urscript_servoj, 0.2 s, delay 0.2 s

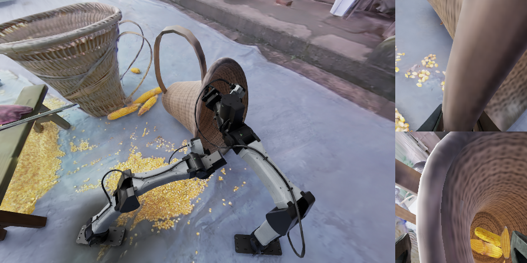R joints 34 96 106 -11 25 41, 455 -124 491, 99 17 -2, 12 -75 -65, 80. L joints -64 134 130 -58 -58 -76, 359 -63 211, 87 14 -48, 30 -91 27, 22. Camera -86 -66 900, 63 1 -77, 5 -100 2
servoj([0.5999, 1.6708, 1.8474, -0.1957, 0.4294, 0.7209]) # right
rq_move(48) # right
servoj([-1.1154, 2.3399, 2.2609, -1.0114, -1.0054, -1.3281]) # left
rq_move(198) # left

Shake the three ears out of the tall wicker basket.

servoj([0.6397, 1.7060, 1.9459, -0.2371, 0.4468, 0.7181]) # right
rq_move(255) # left
